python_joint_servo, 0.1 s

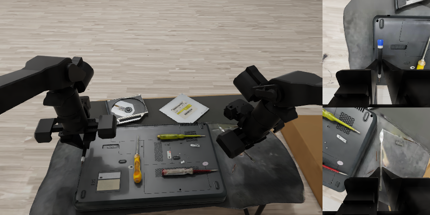R joints 17 92 61 -47 -2 -5, 304 -212 67, 18 8 -98, 38 -92 -1, 3. L joints -16 110 88 -67 0 -12, 348 212 90, 2 0 -100, -7 -100 0, 8. Camera -42 64 583, 71 -11 -70, -15 -99 0
right.servo_j([0.294, 1.613, 1.064, -0.819, -0.028, -0.094])
right.gripper.move(0.003)
left.servo_j([-0.277, 1.914, 1.537, -1.176, 0.000, -0.203])
left.gripper.move(0.008)

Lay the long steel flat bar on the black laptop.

right.servo_j([0.296, 1.599, 1.082, -0.843, -0.029, -0.096])
right.gripper.move(0.000)
left.servo_j([-0.398, 1.938, 1.542, -1.156, 0.004, -0.320])
left.gripper.move(0.000)
